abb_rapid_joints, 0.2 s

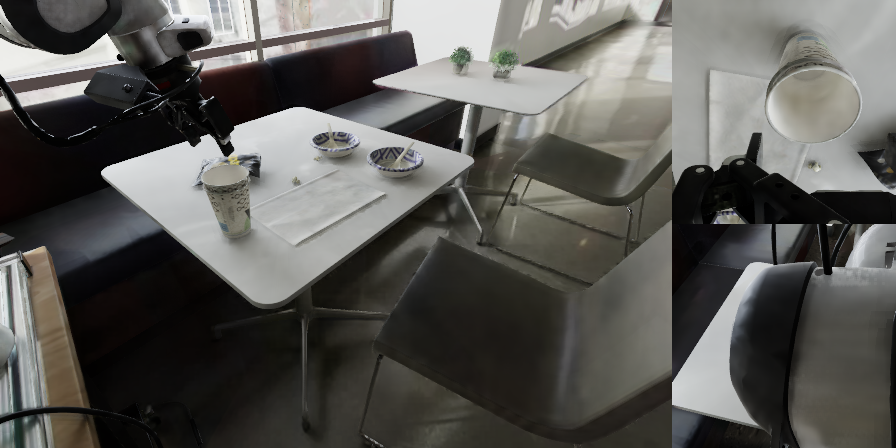R joints 11 -16 -1 -163 -1 165 -6, 427 77 183, 29 5 -95, -28 96 -4, 89. Camera 222 -534 442, 51 64 -57, 78 -63 -1
MoveAbsJ [11.2,-16.3,-1.1,-163.4,-0.8,164.9,-6.2], vmax, fine, tool0;
g_MoveTo 88.6;

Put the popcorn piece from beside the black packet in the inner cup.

MoveAbsJ [13.4,-3.2,-2.6,-149.0,-0.2,159.4,-21.1], vmax, fine, tool0;
